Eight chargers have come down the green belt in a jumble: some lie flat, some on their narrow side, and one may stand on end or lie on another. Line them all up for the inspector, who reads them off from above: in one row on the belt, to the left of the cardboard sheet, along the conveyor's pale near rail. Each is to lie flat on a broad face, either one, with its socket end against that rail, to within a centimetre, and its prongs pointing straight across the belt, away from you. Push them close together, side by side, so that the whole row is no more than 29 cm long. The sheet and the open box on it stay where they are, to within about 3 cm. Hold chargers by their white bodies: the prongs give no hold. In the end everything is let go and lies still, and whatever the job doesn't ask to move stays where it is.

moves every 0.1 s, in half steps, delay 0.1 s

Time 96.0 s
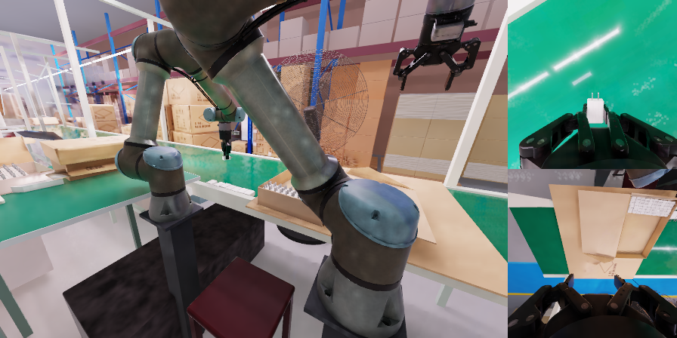C518 R613489392526588539416501555087 L453576540500600500547500412034

L474476322500462500490
L461490312500458500490
L449506312502458499490
L443522320502458499490
L442534339500462500490
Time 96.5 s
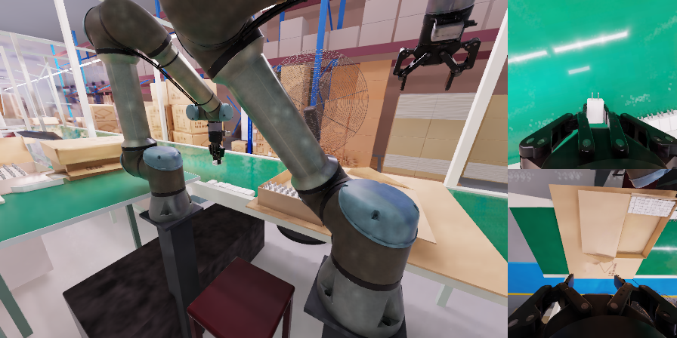C518 R613489392526588539416501555087 L443575498500600500573500431034

L445540368500468500490
L455536401500476500490
L471526438500484500490
L487512475500492500490
L498504492
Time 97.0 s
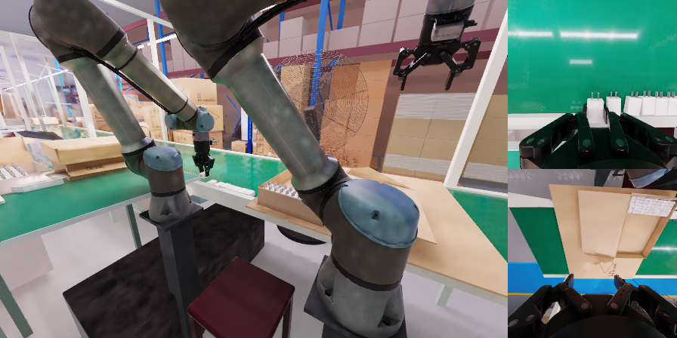C518 R613489392526588539416501555087 L434582477500600500584500446034

hold
hold
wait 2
L500512500
L498524501
L498530501
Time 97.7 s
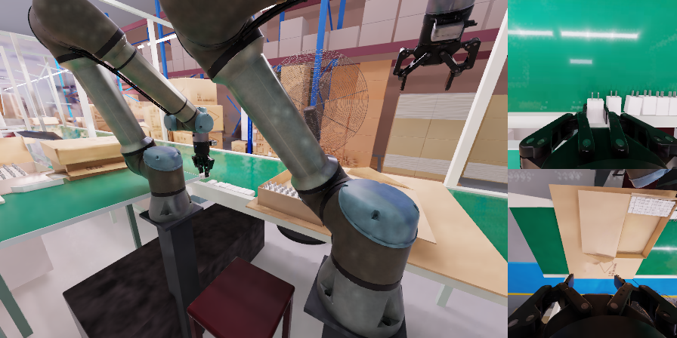C518 R613489392526588539416501555087 L434584477500600500584500446034

L500530500
L507526496
L512524493
L519514489
L523508484
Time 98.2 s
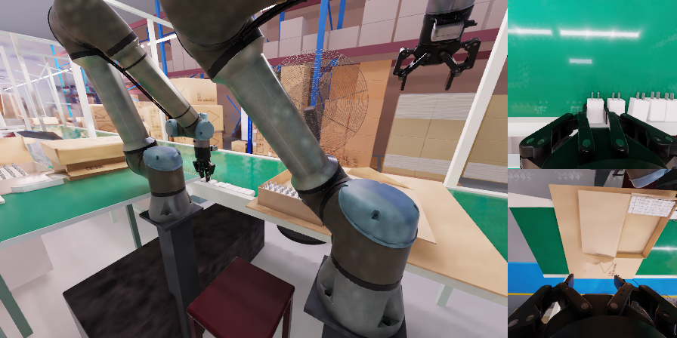C518 R613489392526588539416501555087 L436589476500600500584500446034

L517502490500500500514
L507502496500500500510
L500478500500500500510
L501452502
L499454505502500499486
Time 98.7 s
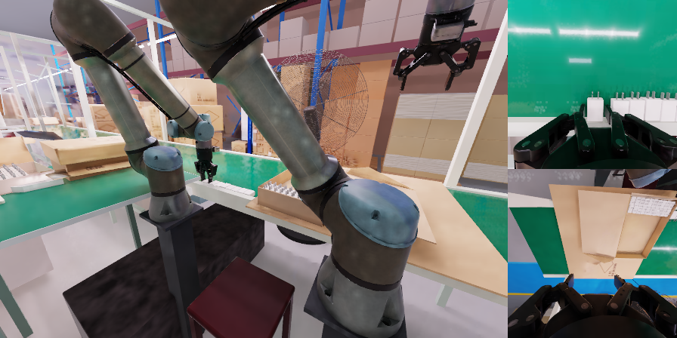C518 R613489392526588539416501555087 L438586474500600500584500446044

L495474508500500500486
L486494511500500500460
L480496517500500500470
L474500520500500500472
L475498521500500500489
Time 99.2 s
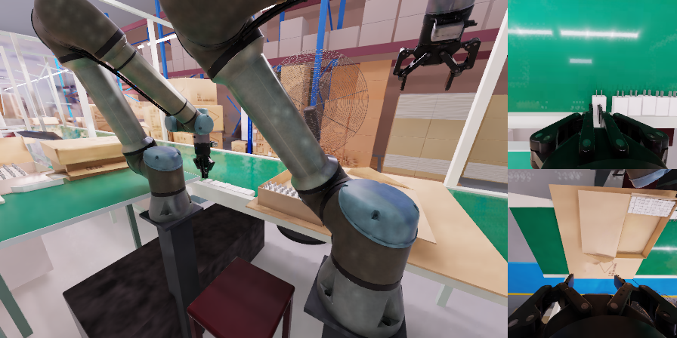C518 R613489392526588539416501555087 L434583477500600500584500446000

L480502517
L481508516
L490518511
L496526505
L502530499
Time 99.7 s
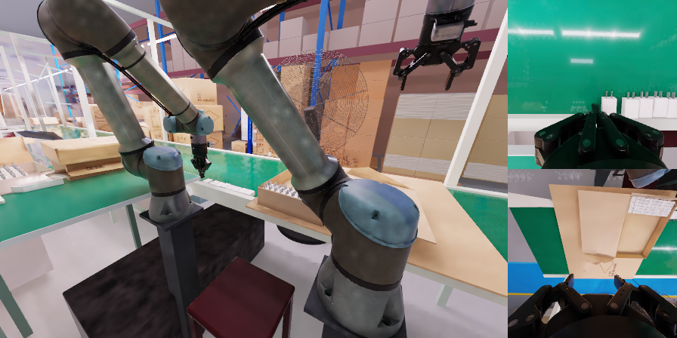C518 R613489392526588539416501555087 L431586479500600500584500446001

L503530498
L512520493
L521510488
L526502485
L525502483
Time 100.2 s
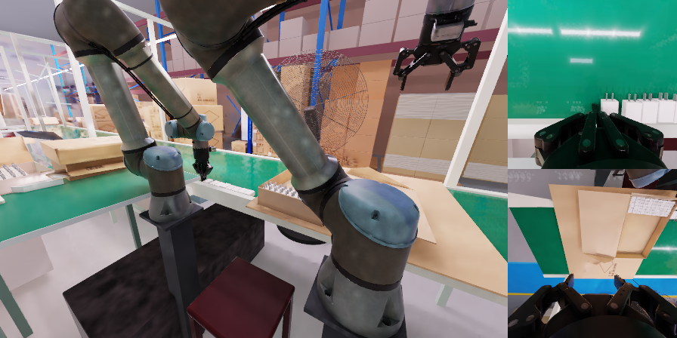C518 R613489392526588539416501555087 L434590477500600500584500446001

L511470491
L497440502
L517412513502500499540
L544412516502500499540
L565408515502500499540
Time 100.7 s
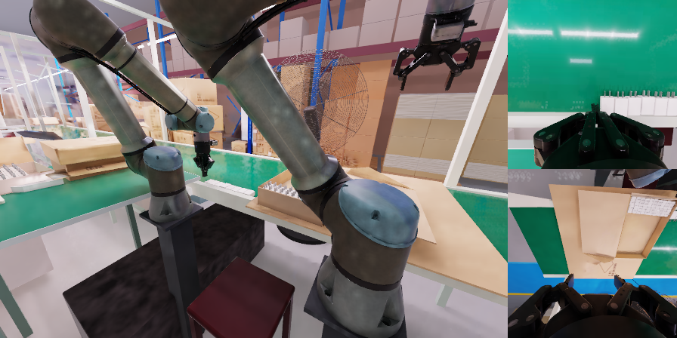C518 R613489392526588539416501555087 L438578477500600500584500446015

L563408516500500500540
L564408513500500500540
L565408515500500500540
L540442509502500499534
L517474506502500499521
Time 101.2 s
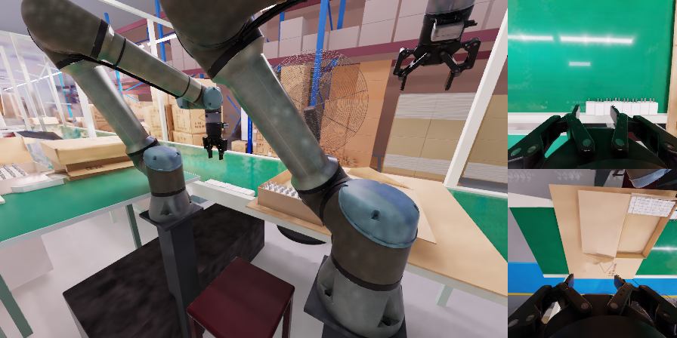C518 R613489392526588539416501555087 L452558480500600500584500446079

L500500500500500500508
hold
hold
hold
hold
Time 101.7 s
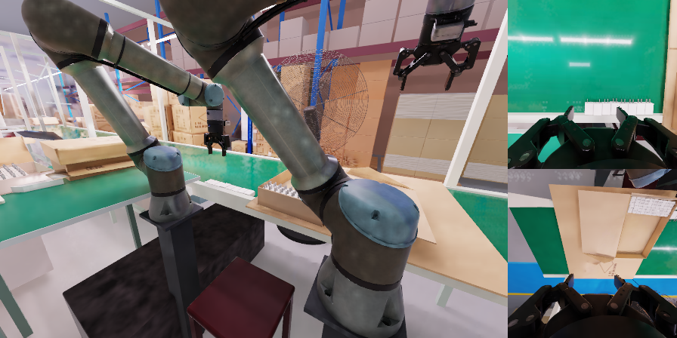C518 R613489392526588539416501555087 L452558480500600500584500446088

hold
hold
hold
hold
hold
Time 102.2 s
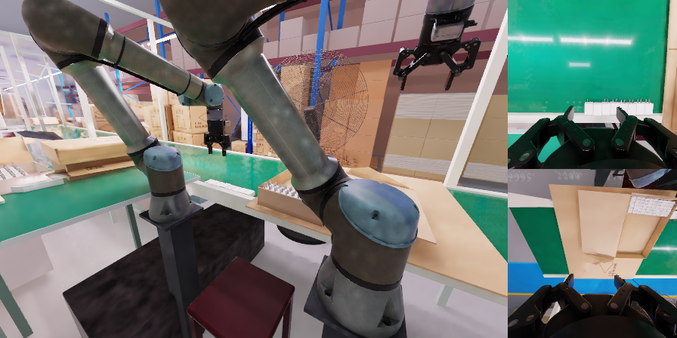C518 R613489392526588539416501555087 L452558480500600500584500446088

hold
hold
hold
hold
hold
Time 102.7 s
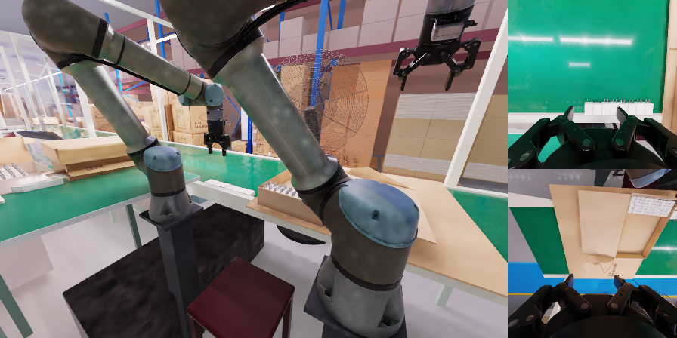C518 R613489392526588539416501555087 L452558480500600500584500446088

done
